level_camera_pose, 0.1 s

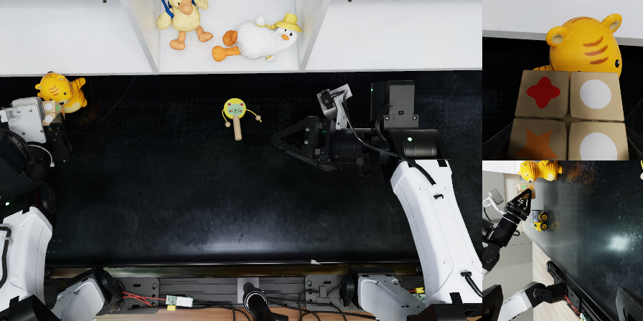R 92 680 196, -88 44 14, 45 89 3, 77. L -365 764 269, -11 53 84, 99 3 11, 49. Camera 881, 2 97 24, 100 -2 0
R523670299412544514545589503077 L409691317489553584599503511049

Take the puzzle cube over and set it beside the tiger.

R523670299412544514545589503078 L411708315491559580599499511007
